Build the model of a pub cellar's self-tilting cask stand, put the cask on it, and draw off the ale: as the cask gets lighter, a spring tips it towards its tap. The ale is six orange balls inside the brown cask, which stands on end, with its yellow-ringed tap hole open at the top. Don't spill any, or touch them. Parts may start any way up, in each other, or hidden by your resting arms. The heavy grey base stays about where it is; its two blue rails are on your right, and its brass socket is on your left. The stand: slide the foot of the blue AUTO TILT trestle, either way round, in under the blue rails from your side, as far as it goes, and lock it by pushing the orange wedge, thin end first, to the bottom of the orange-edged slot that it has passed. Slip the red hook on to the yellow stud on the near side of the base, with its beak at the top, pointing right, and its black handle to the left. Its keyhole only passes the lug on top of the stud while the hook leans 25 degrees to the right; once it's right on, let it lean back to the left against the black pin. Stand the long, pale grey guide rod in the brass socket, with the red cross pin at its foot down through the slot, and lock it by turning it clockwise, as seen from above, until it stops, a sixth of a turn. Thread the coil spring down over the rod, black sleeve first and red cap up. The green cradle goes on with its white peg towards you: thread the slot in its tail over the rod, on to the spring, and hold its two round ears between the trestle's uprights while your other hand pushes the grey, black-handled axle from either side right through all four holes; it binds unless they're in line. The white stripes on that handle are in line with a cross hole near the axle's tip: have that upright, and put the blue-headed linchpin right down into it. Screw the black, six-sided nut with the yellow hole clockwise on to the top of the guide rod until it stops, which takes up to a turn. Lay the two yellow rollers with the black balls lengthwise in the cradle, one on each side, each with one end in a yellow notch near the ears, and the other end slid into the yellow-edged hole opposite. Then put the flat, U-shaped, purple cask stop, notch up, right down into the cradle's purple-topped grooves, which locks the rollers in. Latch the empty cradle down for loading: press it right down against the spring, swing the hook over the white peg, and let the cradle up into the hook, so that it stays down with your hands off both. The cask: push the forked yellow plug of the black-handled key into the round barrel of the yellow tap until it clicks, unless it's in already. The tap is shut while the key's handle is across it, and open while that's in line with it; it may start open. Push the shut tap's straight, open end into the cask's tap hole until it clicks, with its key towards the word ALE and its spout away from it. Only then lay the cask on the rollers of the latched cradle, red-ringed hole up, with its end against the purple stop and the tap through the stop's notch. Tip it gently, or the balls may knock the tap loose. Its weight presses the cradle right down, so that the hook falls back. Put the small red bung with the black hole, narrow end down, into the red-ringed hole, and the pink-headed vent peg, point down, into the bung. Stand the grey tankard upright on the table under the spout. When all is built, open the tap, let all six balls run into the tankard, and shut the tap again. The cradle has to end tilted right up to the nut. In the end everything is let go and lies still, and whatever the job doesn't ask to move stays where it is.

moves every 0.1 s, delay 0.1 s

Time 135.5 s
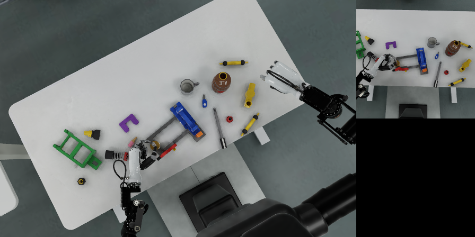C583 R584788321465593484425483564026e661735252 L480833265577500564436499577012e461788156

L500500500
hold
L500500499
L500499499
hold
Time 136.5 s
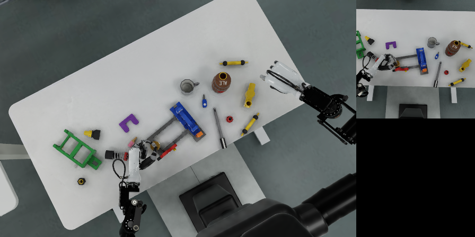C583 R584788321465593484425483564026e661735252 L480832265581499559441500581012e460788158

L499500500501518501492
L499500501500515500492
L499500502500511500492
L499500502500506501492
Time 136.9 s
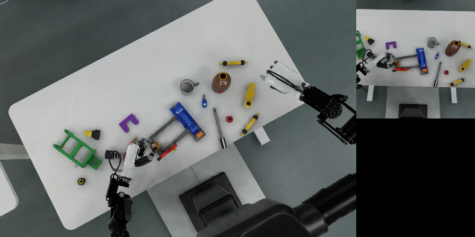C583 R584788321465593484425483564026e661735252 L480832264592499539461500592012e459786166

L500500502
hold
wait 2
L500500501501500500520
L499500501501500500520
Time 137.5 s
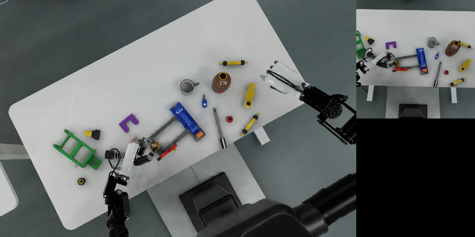C583 R584788321465593484425483564026e661735252 L480833264594500535465500594012e459785169

L500499501500499500511
L501499500500500500505
hold
hold
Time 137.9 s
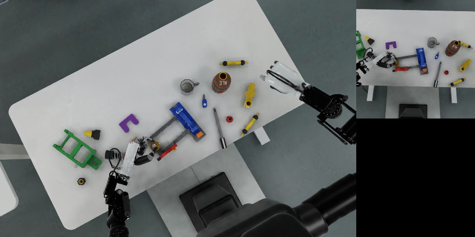C583 R584788321465593484425483564026e661735252 L480833264593500536464499593022e459785169

hold
L495493498
L490488496
L486487496
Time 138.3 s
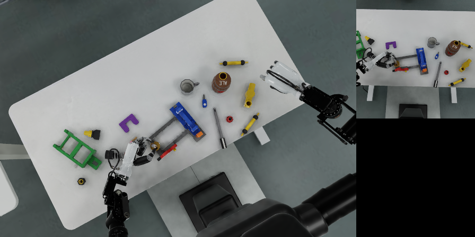C583 R584788321465593484425483564026e661735252 L479831264594500535465499594022e458785168

L487488497
L492493498
L497498500
hold
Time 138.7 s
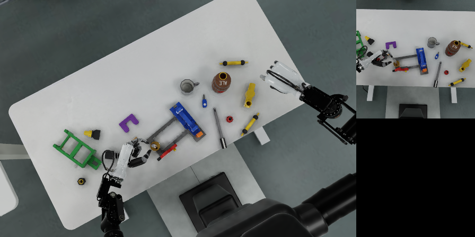C583 R584788321465593484425483564026e661735252 L475827263594500535465499594022e456782166

hold
L500488500499496500500
L500476500499493501500
L501470497498485503500
L502478496497484502500
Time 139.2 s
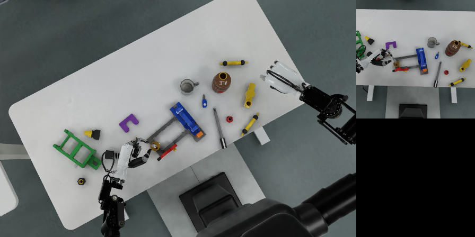C583 R584788321465593484425483564026e661735252 L475821263590502544456500590022e454779160

L506472493496479502500
L504479495495468505500
L510488493494464505500
L512514494494468503500
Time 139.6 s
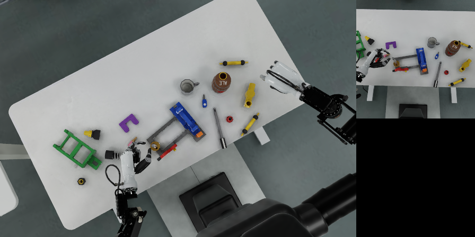C583 R584788321465593484425483564026e661735252 L475812262566511574425500566022e454777148

L514528497497473501500e564574493
L509533502498482498500e560560495
L506531505498490497500e544537501
L505521507499496498500
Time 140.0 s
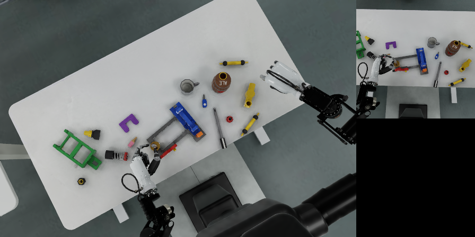C583 R584788321465593484425483564026e661735252 L479821262541517589409499542022e469795148

L504513508
L503507505
L502502502e509505499
Le508504497
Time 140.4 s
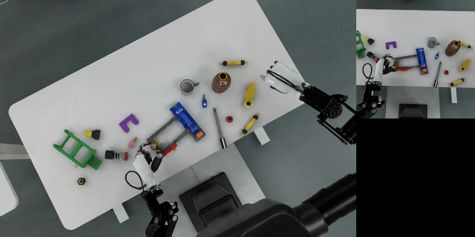C583 R584788321465593484425483564026e661735252 L480826265539517590408500540022e475799150

hold
hold
hold
L500500500500500500474
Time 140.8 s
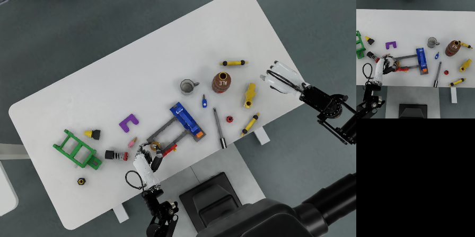C583 R584788321465593484425483564026e661735252 L480826265539517590408500540022e476800149

L500500500500500500474
L500500500500500500492
L500500500500500500492
L500500500500500500492
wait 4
L500500500500507500492
L500500500500514500492
